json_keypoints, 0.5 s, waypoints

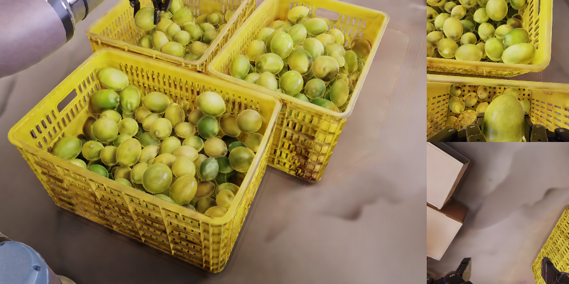R 378 -451 421, 47 1 -88, -1 100 0, 87. L 645 383 325, -11 10 -99, 8 99 9, 50. Camera -121 9 828, 63 16 -76, 26 -97 1
{"right": {"points": [321.3, -451.7, 526.8, 378.2, -504.4, 420.6, 377.0, -396.9, 421.1]}, "left": {"points": [658.1, 370.2, 443.9, 648.0, 417.1, 328.5, 642.5, 348.0, 321.9]}}

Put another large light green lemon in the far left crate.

{"right": {"points": [321.3, -451.7, 526.8, 378.2, -504.4, 420.7, 377.0, -396.9, 421.1]}, "left": {"points": [730.6, 410.2, 435.4, 721.1, 456.4, 322.2, 712.6, 406.9, 314.1]}}
